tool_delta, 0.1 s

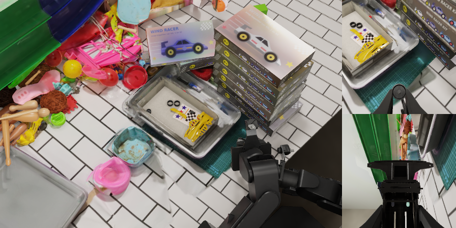R 223 1066 446, -95 0 31, 0 100 0, 35. L 193 977 484, -11 63 77, 99 1 14, 13. Camera 1151, 0 86 51, 100 0 0

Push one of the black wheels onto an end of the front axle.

R500500500500500500465 L486508492498500500487
